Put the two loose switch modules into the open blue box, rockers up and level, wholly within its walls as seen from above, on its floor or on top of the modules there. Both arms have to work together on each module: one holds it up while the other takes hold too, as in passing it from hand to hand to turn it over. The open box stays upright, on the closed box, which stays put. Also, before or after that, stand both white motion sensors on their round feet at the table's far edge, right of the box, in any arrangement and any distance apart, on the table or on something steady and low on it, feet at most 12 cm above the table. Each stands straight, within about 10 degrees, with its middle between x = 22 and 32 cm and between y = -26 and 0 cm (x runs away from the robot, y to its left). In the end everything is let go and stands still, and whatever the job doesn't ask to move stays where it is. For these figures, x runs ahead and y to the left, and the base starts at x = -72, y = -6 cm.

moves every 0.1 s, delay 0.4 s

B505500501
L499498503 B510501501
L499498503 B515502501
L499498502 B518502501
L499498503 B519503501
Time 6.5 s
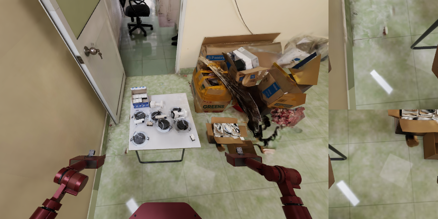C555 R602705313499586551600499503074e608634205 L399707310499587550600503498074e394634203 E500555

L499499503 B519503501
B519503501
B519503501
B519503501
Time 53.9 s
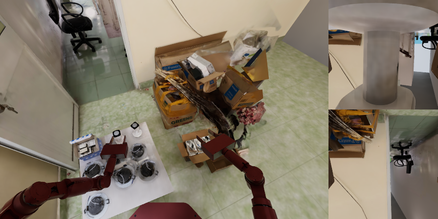C555 R556677327457546578411496454075e580636199 L426712337495534594400500495073e399624252 E500555

L499463484
L500466487
L499476493e482494498
L499486496e489498496
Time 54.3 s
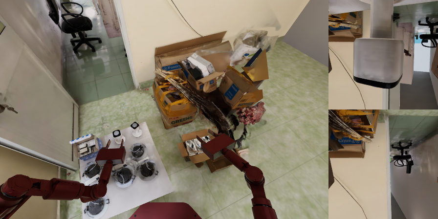C555 R556677327457546578411496454075e580636199 L427699326495534594400499495073e387619256 E500555

L500494498
hold
hold
hold
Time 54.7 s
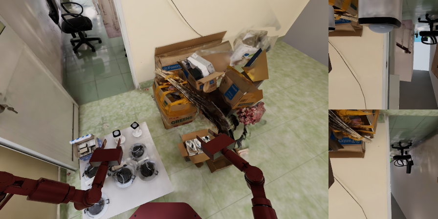C555 R556677327457546578411496454075e580636199 L427687323495533594400500494073e379615257 E500555

hold
hold
hold
hold
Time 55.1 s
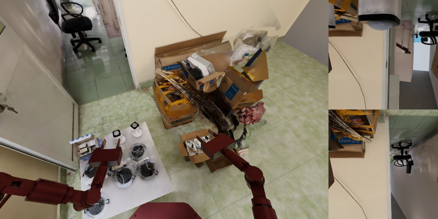C555 R556677327457546578411496454075e580636199 L427687322495534594400500495073e378615256 E500555

hold
hold
hold
hold
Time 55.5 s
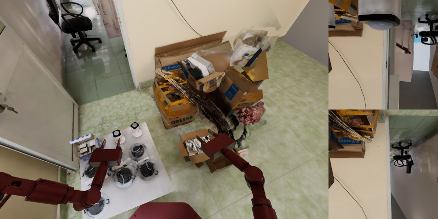C555 R556677327457546578411496454075e580636199 L427687322495534594400500495073e378615256 E500555

hold
hold
hold
hold
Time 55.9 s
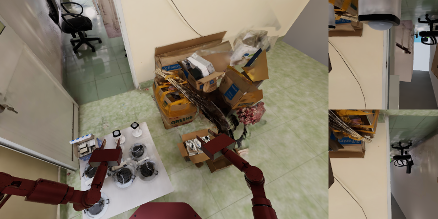C555 R556677327457546578411496454075e580636199 L427687322495534594400500495073e378615256 E500555

done
